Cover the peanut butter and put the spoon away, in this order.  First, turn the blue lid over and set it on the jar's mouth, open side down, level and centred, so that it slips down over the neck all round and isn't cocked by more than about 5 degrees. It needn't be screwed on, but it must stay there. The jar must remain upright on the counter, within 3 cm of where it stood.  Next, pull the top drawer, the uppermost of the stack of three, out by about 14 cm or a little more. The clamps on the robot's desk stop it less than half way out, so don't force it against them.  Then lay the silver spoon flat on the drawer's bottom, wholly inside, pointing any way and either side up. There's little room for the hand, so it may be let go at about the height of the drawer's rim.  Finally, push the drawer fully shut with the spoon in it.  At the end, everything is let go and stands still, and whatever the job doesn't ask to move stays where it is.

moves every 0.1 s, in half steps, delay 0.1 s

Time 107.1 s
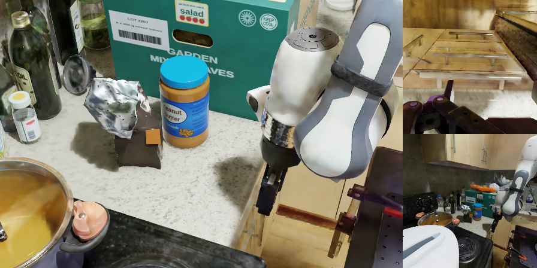C542 R533679400493600505464502407088e584518369

R520496477492502497500
R520496477492500497500
R519496479494500497500
R521496481494500497500
R521494481494500497500
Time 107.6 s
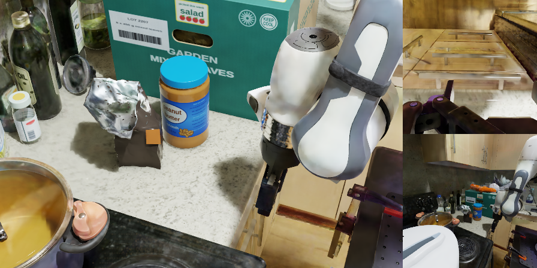C542 R533679400493600505463502407088e584518369

R521494481494500497500
R521494481494500497500
R521494481494500497500
R521494481494500497500
R521494481494500497500
R521494481494500497500
R517494482494500497500
R512494488
R505496491
R503498494
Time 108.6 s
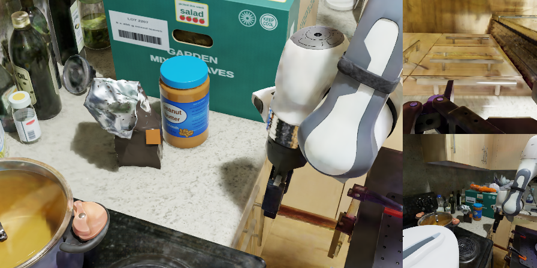C542 R536679398494600503463500407088e586517369

done
